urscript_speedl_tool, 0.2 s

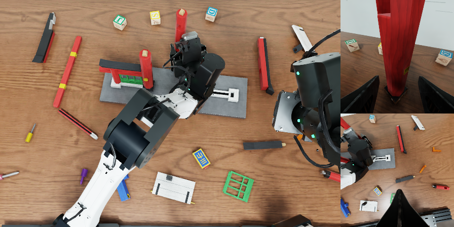R 237 555 214, 8 85 52, 99 0 -15, 0. L 49 833 514, -27 25 93, 96 -2 29, 61. Camera 885, 1 94 33, 100 -1 0

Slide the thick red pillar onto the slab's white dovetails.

speedl(in_tool([0.000, 0.000, 0.000, 0.00, 0.00, 0.00]), a=5) # right
rq_move(255) # right
speedl(in_tool([0.001, -0.001, 0.004, 0.00, 0.01, -0.01]), a=5) # left
rq_move(85) # left
